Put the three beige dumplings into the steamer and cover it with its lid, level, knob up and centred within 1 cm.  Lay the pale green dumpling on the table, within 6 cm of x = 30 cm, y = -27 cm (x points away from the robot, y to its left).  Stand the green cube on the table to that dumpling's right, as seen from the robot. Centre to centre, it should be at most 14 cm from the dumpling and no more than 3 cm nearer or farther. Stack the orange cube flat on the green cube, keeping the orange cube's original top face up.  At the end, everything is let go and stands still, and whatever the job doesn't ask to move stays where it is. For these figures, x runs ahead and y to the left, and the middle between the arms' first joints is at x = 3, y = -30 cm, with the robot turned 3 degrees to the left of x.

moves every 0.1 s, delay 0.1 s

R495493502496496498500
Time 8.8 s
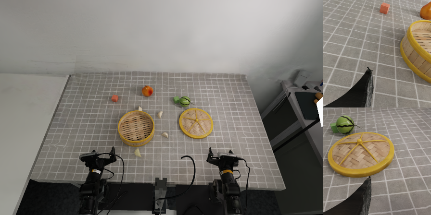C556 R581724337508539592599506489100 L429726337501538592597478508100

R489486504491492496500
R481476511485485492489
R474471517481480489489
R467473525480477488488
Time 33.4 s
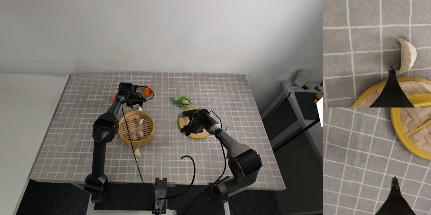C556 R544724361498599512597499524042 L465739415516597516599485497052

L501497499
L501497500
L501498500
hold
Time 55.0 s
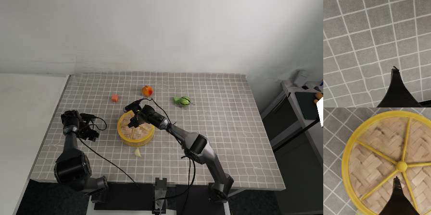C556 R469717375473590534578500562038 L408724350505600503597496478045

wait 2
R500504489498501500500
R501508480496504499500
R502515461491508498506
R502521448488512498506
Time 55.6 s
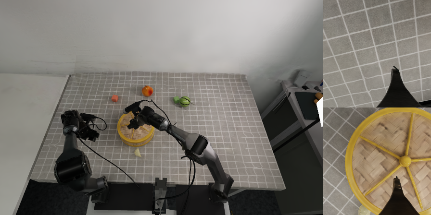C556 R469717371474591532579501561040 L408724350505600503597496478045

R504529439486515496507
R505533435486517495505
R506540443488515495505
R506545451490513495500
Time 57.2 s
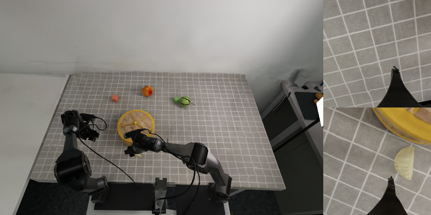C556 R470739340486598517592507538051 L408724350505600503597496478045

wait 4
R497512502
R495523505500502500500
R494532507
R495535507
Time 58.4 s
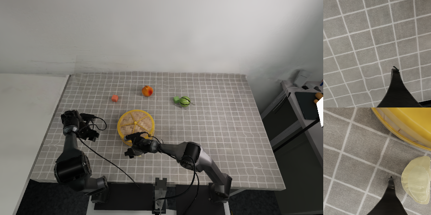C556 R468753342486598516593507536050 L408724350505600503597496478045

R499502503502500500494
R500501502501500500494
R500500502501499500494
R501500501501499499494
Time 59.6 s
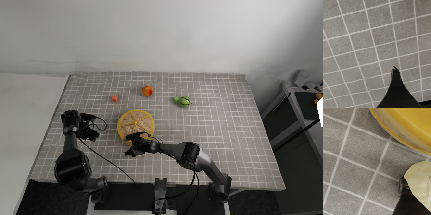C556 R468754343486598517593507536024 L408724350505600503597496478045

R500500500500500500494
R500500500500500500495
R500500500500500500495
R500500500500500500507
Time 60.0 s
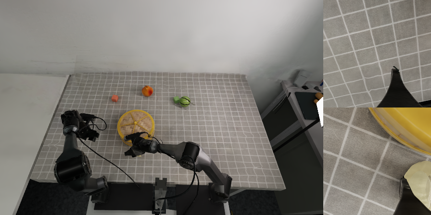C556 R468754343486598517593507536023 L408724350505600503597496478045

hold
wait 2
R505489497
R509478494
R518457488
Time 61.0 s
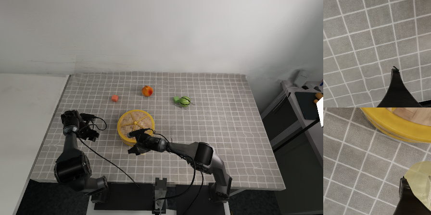C556 R476735341485597518593507537023 L408724350505600503597496478045

R548508535499488498500
R542534545499487499500
R534543546500486501500
R521539536501488502500
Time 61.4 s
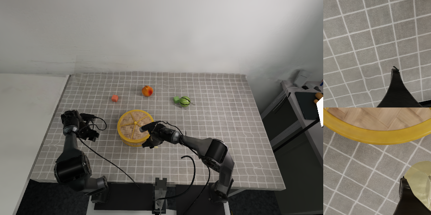C556 R493738351487598515588505548023 L408724350505600503597496478045

R513535526501491502500
R504527514501495502500
R499521506501497502500
R497515502
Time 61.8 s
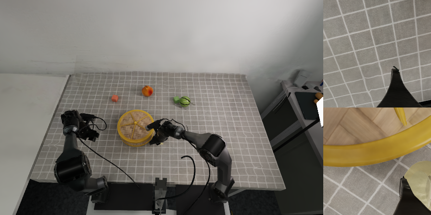C556 R499749359485598514583505556023 L408724350505600503597496478045

R497511500
R498508500
R498505500
R498503500500501501522
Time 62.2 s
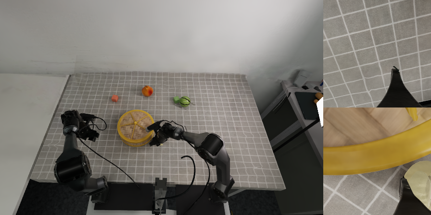C556 R498753359484598514582505557023 L408724350505600503597496478045

R498501500500501501522
R498501500500501501511
hold
hold
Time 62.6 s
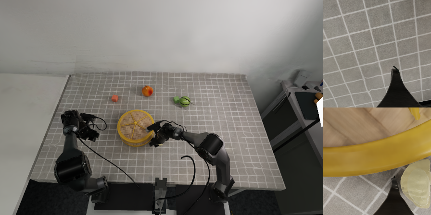C556 R498753360484598514582505557044 L408724350505600503597496478045

hold
hold
hold
hold
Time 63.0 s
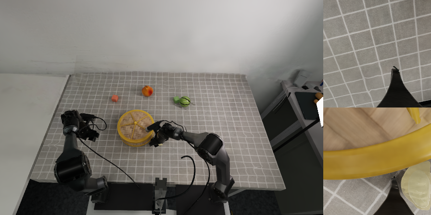C556 R498753360484598514582506556044 L408724350505600503597496478045

hold
R503487498
R505474496
R514452503501498499500
R521435511503496499500
R528442537507492497506
R532456557510489495506
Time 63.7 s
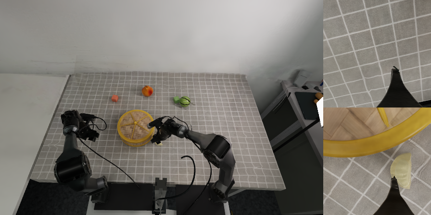C556 R502740361484597515582505557046 L408724350505600503597496478045

R533477572512487493507
R534491578513485491505
R534501580513485489506
R533503580513485489505
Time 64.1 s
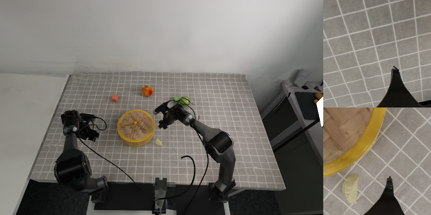C556 R511733384486596525574493567055 L408724350505600503597496478045

R532501581513485489506
R532499581513485489500
R531498579513486489506
R531499575512487489505
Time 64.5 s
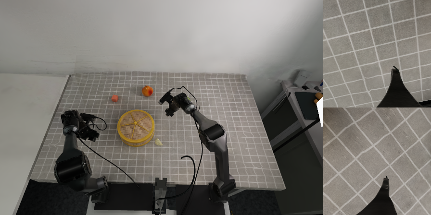C556 R521736411491593536561476575063 L408724350505600503597496478045

R526498559509490490500
R522498544506492492500
R514496523503495494500
R508495510502497496500
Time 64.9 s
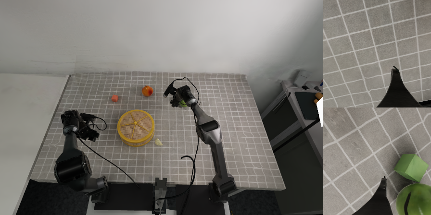C556 R528738430494590544551465578066 L408724350505600503597496478045

R505495502
R504494501
R504494501
R504494501
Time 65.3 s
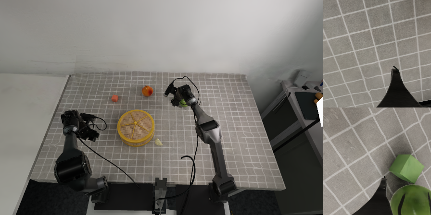C556 R529738431495589545549464579066 L408724350505600503597496478045

R503494501
R503495501
R502495501
R501496501
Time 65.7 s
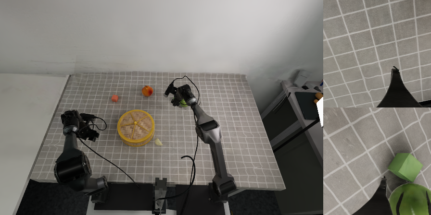C556 R530738432496589545548463579066 L408724350505600503597496478045

R501496501
R501497501
R501498500
hold
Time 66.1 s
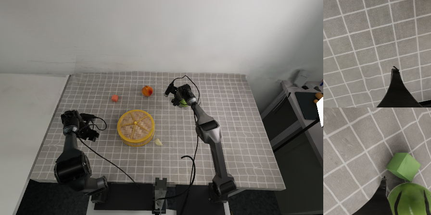C556 R530737432496589545548462579066 L408724350505600503597496478045

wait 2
R500502500
R500502500
R500502499
hold
R500502500
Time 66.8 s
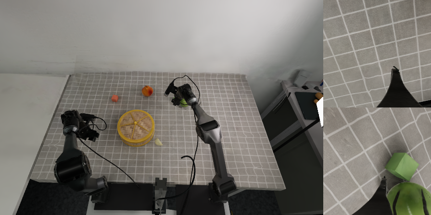C556 R530736432496589545548462579066 L408724350505600503597496478045

hold
hold
R499510506
R498520513500501501500
R498529517
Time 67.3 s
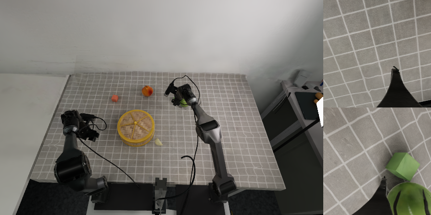C556 R530738432496589545548462579066 L408724350505600503597496478045

R498533518
R497528515
R496520513
R496511509501500501495
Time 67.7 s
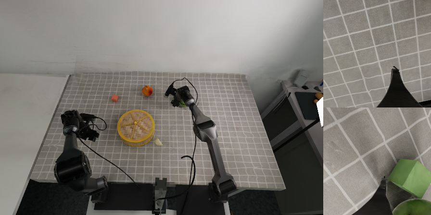C556 R530748437497590544549463579066 L408724350505600503597496478045

R497506507501500501495
R497504503500500501492
R498503501500500501492
R499503500499500501492
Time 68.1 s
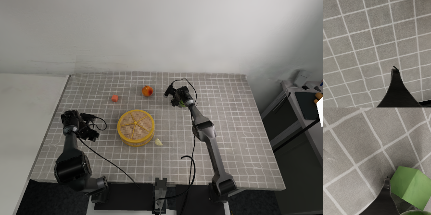C556 R530749439496589546549462578057 L408724350505600503597496478045

R499503500499500501492
R499503499499500500492
R498503499499501500492
R499503499499501500492
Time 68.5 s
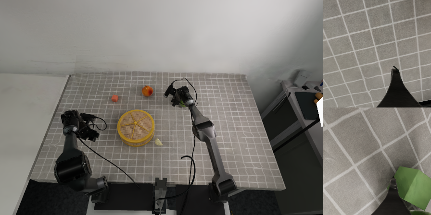C556 R530750439496589546549462578045 L408724350505600503597496478045

R498502499499500501492
R498502499499500501492
R499502499500500500492
R500502499499500500492
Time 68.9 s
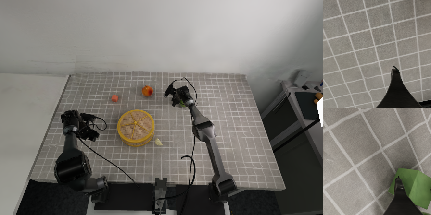C556 R530749439496589546549462578033 L408724350505600503597496478045

R500503499499500500492
R500503498499500500492
R500504499499500499492
R501504499499500499492
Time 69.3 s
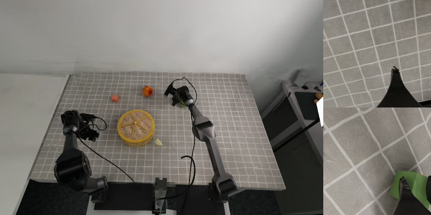C556 R529749440495589546549462578023 L408724350505600503597496478045

R501504498499500499492
R501505499499500499492
R502505499499500499492
R503504499499500499494
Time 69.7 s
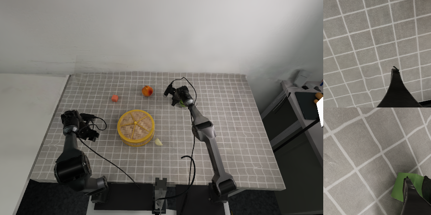C556 R529748439495589546549462578014 L408724350505600503597496478045

R503505499499501500495
R503505499499501499495
R503505499499501499495
R503505499499501500495
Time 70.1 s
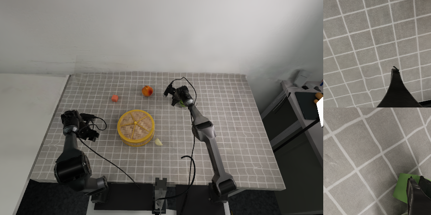C556 R528748439495589546549462578004 L408724350505600503597496478045

R504506500
R504506500
R504506500
R504506500
R504505500499501499506
R504505500
R503505500
R503505500
R503505500
R503505500
R503505500
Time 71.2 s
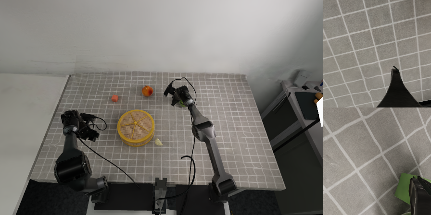C556 R528748439495589546549462578000 L408724350505600503597496478045

R503505500
R502496496
R501487492
R505478490499510507540
R507470490499521514540
R507464494501525518540
R505458500504524519522
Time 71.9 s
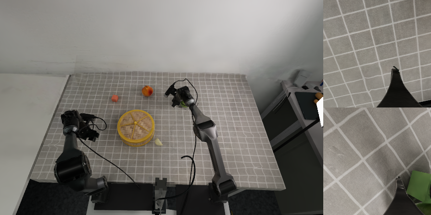C556 R531748435497591541561469573040 L408724350505600503597496478045

R500461505506515514509
R495467507507507509500
R493473507506502505500
R493475506506500504500
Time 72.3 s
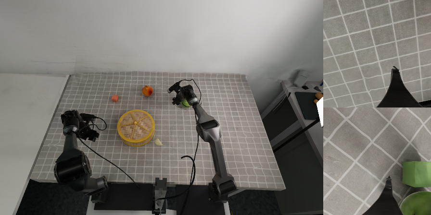C556 R534744434495591541576477561056 L408724350505600503597496478045

R493475506506500503500
R493476506506500503500
R494478506506500503500
R494483505505499502500
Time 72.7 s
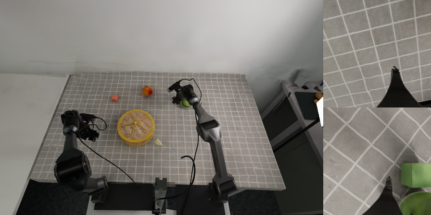C556 R533741435494590543577477560056 L408724350505600503597496478045

R495490503503499501500
R497496501
hold
hold
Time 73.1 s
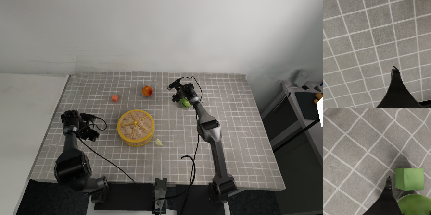C556 R533737436493588546577476559056 L408724350505600503597496478045

hold
R501503505502500497495
R504505511504501494495
R506509515505502491492
R508515517505503489492
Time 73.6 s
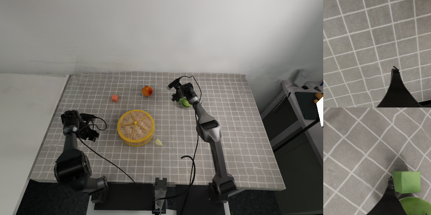C556 R532736438495587549576472558050 L408724350505600503597496478045

R508520512502502492492
R507523507500501495492
R506521503499501497492
R506518503500501498492
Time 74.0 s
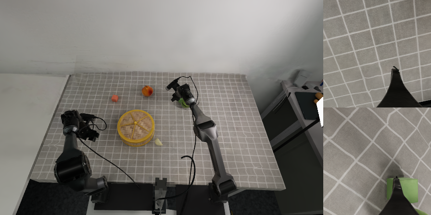C556 R533741442501585552575465556037 L408724350505600503597496478045

R506518501499501498492
R505519500499501498492
R505516500499501499492
R505514500498501499492
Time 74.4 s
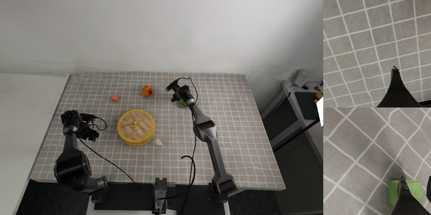C556 R533743442501585553575464556025 L408724350505600503597496478045

R501511500498501498492
R498509501499501498492
R493509498498501498492
R489508496498501498494
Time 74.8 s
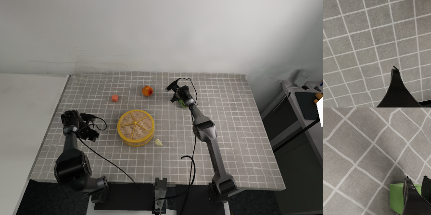C556 R532744443501584554575464555012 L408724350505600503597496478045

R485508493497501498495
R483509492497501498495
R483509492497501498500
R484509492498501498500
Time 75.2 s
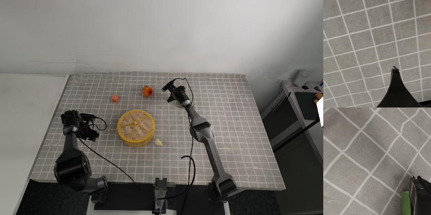C556 R526744442501584554575464556000 L408724350505600503597496478045

R488509492498502498500
R491508493498502498500
R495508495497502498500
R499508496497501498500
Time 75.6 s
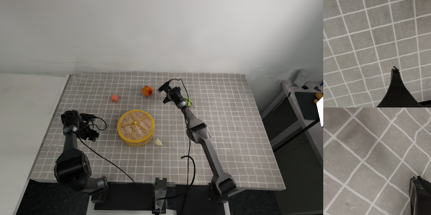C556 R519744441500584554575464556000 L408724350505600503597496478045

R503504496498501497500
R505500497498501498500
R505494498502500499510
R505488498505500500510
